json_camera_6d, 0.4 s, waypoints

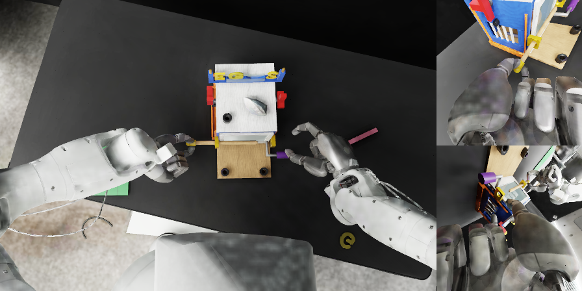R 192 -5 915, -68 -14 72, -37 91 -17, 39, tips -49 -71 199, -46 -120 200, -24 -78 96, -5 -82 91, 16 -87 80. L -71 -5 959, 81 -39 43, 2 77 64, 11, tips -41 85 192, -41 104 193, -25 77 99, -5 79 94, 14 83 85. Camera 1012, 0 -15 -99
{"right": {"position": [0.192, -0.005, 0.915], "rotation": [0.633, 0.386, 0.671, -0.372, 0.912, -0.173], "gripper": 0.039, "thumb": [-0.049, -0.071, 0.199], "index": [-0.046, -0.120, 0.200], "middle": [-0.024, -0.078, 0.096], "ring": [-0.005, -0.082, 0.091], "little": [0.016, -0.087, 0.080]}, "left": {"position": [-0.071, -0.005, 0.959], "rotation": [0.580, 0.511, -0.634, 0.025, 0.767, 0.641], "gripper": 0.011, "thumb": [-0.041, 0.085, 0.192], "index": [-0.041, 0.104, 0.193], "middle": [-0.025, 0.077, 0.099], "ring": [-0.005, 0.079, 0.094], "little": [0.014, 0.083, 0.085]}}

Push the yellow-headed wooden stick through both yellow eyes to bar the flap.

{"right": {"position": [0.192, -0.005, 0.915], "rotation": [0.634, 0.386, 0.670, -0.372, 0.912, -0.174], "gripper": 0.042, "thumb": [-0.049, -0.072, 0.199], "index": [-0.046, -0.119, 0.199], "middle": [-0.024, -0.078, 0.096], "ring": [-0.005, -0.082, 0.091], "little": [0.016, -0.087, 0.080]}, "left": {"position": [-0.065, -0.006, 0.959], "rotation": [0.581, 0.510, -0.634, 0.025, 0.767, 0.641], "gripper": 0.000, "thumb": [-0.041, 0.084, 0.193], "index": [-0.042, 0.104, 0.193], "middle": [-0.025, 0.077, 0.099], "ring": [-0.005, 0.079, 0.094], "little": [0.014, 0.083, 0.085]}}
